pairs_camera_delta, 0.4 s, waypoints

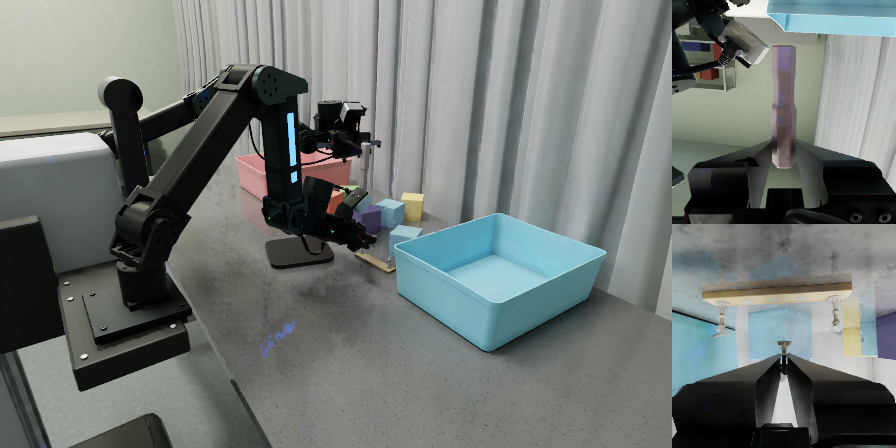R 79 36 980, 79 23 57, -49 -34 80, 5. L 62 -161 966, 43 34 -84, 90 -12 41, 22. Camera 470, -1 -92 -39

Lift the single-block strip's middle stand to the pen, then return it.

R: position x=-19 y=-72 z=+26 rotation rx=+4.9 ry=-0.8 rz=-9.7 grip=-5 | L: position x=+0 y=+0 z=+0 grip=-22
